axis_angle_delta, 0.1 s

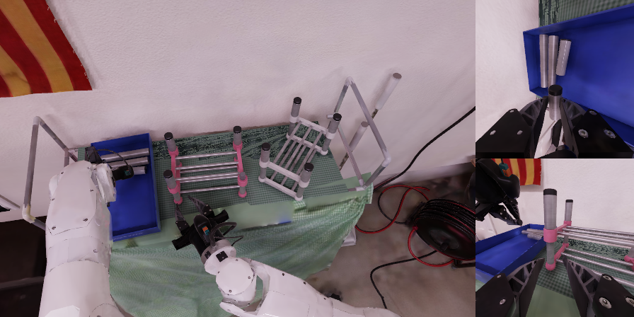R 574 213 48, 88 40 -25, 41 -91 -3, 39. L 688 420 83, 57 19 -80, -81 -7 -59, 21. Camera 264 126 813, 49 -8 -87, -16 -99 0

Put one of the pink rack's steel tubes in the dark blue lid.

right position: 0.4 0.7 0.0; rotation: -0.20 0.07 -0.98 0.3; gripper: 4.0
left position: -0.1 0.0 -0.7; rotation: 0.89 0.45 -0.03 1.9; gripper: 0.0
